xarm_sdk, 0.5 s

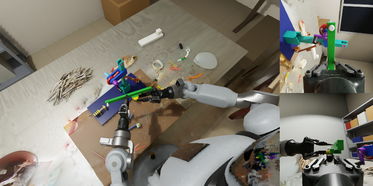R 397 -33 266, 30 93 18, 95 -27 -17, 20. L 425 18 287, 79 -59 -14, 19 2 98, 20. Camera 138 129 960, 36 -24 -90, -55 -83 0
right.set_servo_cartesian([397.0, -32.6, 266.1, -43.4, -75.3, -63.6])
right.set_gripper_position(164)
left.set_servo_cartesian([424.7, 18.5, 286.7, 98.2, 7.6, 54.3])
left.set_gripper_position(166)

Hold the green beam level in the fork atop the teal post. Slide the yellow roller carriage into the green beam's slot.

right.set_servo_cartesian([408.5, -35.3, 263.7, -43.3, -75.3, -63.9])
right.set_gripper_position(0)
left.set_servo_cartesian([424.7, 18.5, 286.7, 98.2, 7.6, 54.2])
left.set_gripper_position(0)
